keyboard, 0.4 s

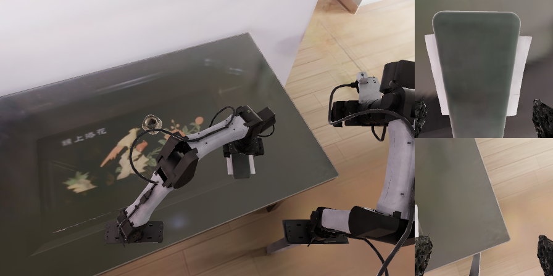R 394 622 400, -1 88 47, 100 1 1, 94. L 113 876 397, 2 100 1, 100 -2 5, 94. Camera 932, -2 88 47, 100 2 0

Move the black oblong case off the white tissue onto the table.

L> a1 f9 s1
